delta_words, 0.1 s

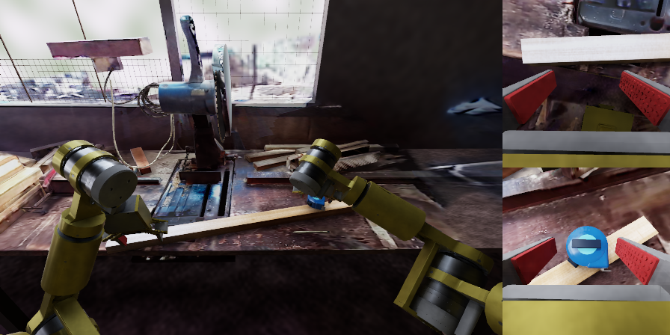R 219 511 640, 18 80 56, 95 0 -31, 81. L -292 505 449, -7 93 37, 98 0 18, 83. Base. Camera 568, 0 52 85, 100 0 0

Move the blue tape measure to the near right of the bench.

R right 2 down 7 away 7 open 1 L right 0 tipaway 0 B500500500
